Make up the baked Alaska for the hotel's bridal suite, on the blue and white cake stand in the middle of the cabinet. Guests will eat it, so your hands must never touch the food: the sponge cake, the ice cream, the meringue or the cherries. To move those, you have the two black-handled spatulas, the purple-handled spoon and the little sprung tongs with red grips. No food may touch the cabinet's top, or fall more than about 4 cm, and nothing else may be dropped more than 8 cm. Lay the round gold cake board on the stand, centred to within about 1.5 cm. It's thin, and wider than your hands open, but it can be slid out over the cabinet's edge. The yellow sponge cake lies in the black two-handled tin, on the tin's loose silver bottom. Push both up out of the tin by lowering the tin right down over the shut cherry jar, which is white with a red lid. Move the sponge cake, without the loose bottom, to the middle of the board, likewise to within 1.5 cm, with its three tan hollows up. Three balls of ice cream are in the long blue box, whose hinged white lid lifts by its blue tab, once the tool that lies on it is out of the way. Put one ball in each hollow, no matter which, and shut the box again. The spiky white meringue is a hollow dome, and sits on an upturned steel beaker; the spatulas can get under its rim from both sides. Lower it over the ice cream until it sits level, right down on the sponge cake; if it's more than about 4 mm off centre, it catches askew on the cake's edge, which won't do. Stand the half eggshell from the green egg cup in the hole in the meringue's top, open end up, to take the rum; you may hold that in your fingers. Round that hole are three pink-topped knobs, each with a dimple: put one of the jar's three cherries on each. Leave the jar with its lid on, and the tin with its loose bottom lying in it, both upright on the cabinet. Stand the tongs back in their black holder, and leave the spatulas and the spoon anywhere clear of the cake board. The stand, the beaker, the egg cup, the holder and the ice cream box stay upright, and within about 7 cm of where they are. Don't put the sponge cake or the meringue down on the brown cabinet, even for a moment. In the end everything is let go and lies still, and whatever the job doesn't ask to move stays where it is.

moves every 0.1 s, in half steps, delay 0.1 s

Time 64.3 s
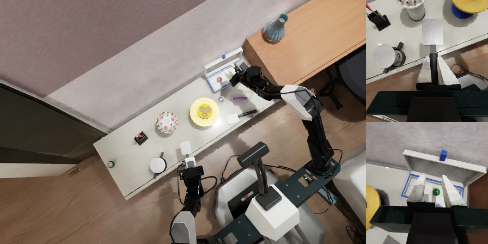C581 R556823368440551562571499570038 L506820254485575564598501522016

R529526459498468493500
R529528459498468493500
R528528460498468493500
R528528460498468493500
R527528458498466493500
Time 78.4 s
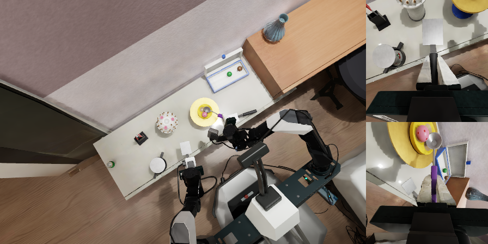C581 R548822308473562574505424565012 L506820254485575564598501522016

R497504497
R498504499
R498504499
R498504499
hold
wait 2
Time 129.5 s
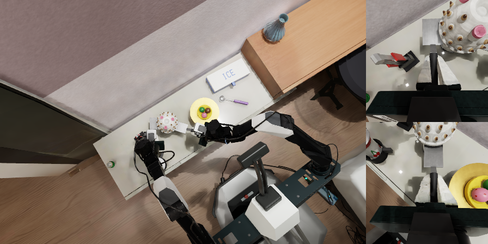C581 R510833292427564523530501595016 L464832285497575566600500505016

R502482501 L502480501
R502476504 L503478503
R499470502 L504476501
R500468500 L504472501
R500460500 L503462503
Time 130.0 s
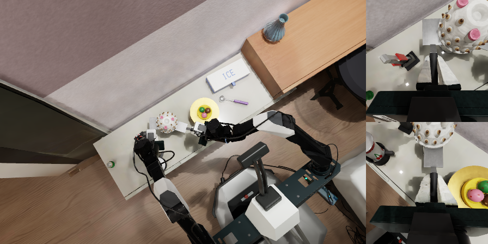C581 R511829292427565522530501595016 L464827285497575566600500505016

R500454503 L503456503
R499450502 L502454501
R500450503 L502454501
R500458500 L503462503
R502466501 L503470503
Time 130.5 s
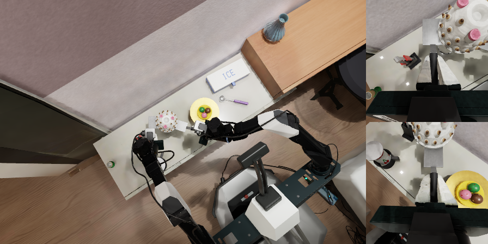C581 R510818292427564522530501595016 L464817285497575566600500505016

R500482500 L503484503
R500492500 L502494501
hold
L503502500
L503502500
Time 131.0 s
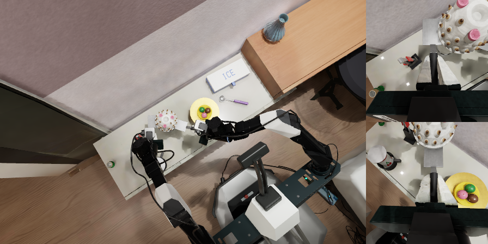C581 R510816292427564522530501595016 L464814285497575566600500505016

L503502500
hold
hold
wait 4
R515500504501498498490 L513502503
R528500507 L526502506
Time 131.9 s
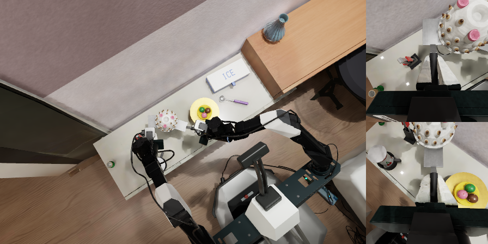C581 R511816292427564522530501595016 L464815285496575566600500505016

R543502514 L544500513500502497490
R550502518 L554496516
R557504522 L562496520
R560502521 L563496518
R563502521 L564498519
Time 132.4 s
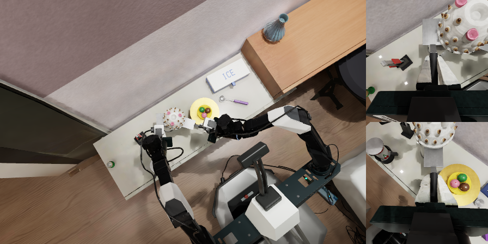C581 R523816295427564522529501596016 L477815289497576565600500505016

R563502521 L564498519
R563500521 L563498521
R563502521 L563500521
R562502523 L564502519
R562502523 L564504519
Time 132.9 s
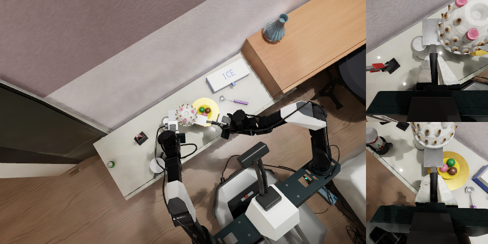C581 R536816299426564522529501596016 L490815293497576565600500505016

R563502521 L564502519
R563502521503500500490 L566500521
R563502521 L565500522
R560502521 L562500523
R552510519 L552510519
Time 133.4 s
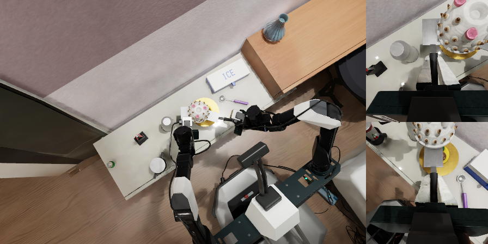C581 R551816303427564522529501596016 L504815297497576565600500505016

R541518516 L543518514
R526534509 L525532508
R513538503 L513538503
R506532499 L504530501
R503532497 L500524500
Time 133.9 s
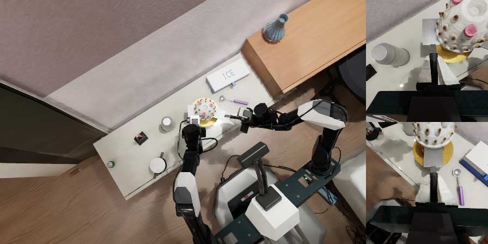C581 R557821306426564523530501595016 L512821299498576565600499504016

R501530498 L494522501
R503528500 L496522499
R503526500 L498522499
R503524500 L499522502
R501522498 L497520500
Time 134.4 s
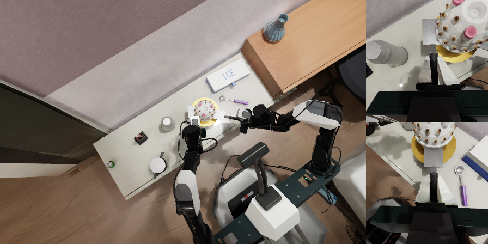C581 R557825306426564523530501595016 L512825299497576565600499505016

R501524498 L497520500
R501520498 L497516500
R503514500 L497510500
R503508500 L497506500
R503506500 L497502500
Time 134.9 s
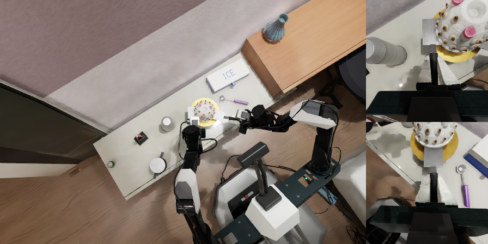C581 R557828306427564523530501595016 L512827299497576565600499505016

R501506498 L497502500
R501506498 L496502502
hold
hold
hold
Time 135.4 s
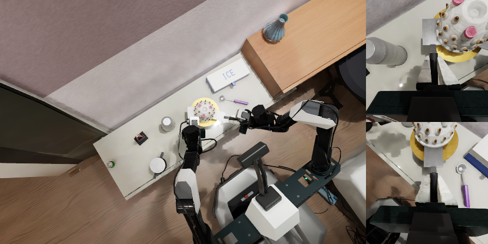C581 R558828306427564522529500596016 L511828299497576565600499505016

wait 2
R503498500 L503496500
R506498502 L503490500
R504504501 L503492500
R502510501 L503496500
R500512500
R501516498 L503500500
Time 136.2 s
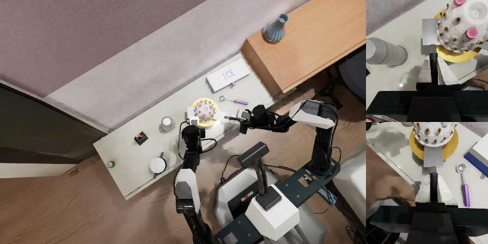C581 R558830306426564522529500596016 L511827299497576565600499505016

R501510498 L500500500
R500504500 L496500499
L494498498
L494498498
L496500499
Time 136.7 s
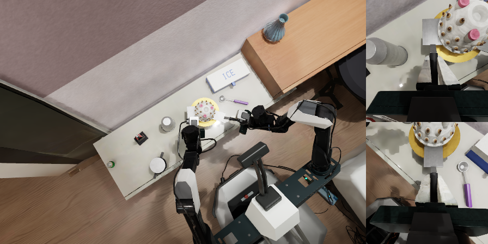C581 R558831306427564522529500596016 L511828299497576565600499505016

L497502500
R502502501 L498508499
R502504501 L501514498
L503514497
R501506498 L501514498
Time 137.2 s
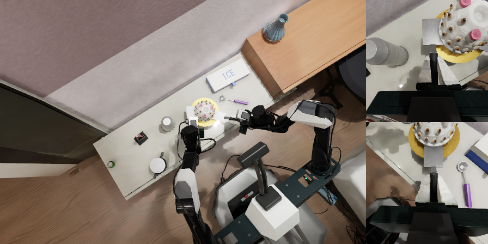C581 R558831306427564522529500596016 L510829299497575566600499505016

R498508499 L501516498
R501508498 L500512497
R501510498 L500512497
R500512500 L501512498
R500510500 L501510498
